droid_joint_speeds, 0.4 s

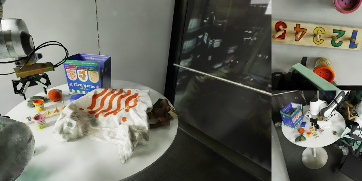R joints 19 7 25 -130 -6 138 -19, 369 -391 116, 1 -3 -100, 40 92 -2, 87. Camera -342 57 499, 34 -83 -44, -92 -39 3

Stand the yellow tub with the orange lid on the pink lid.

[0.05, 0.23, -0.02, 0.24, -0.11, -0.03, 0.08, 0.00]
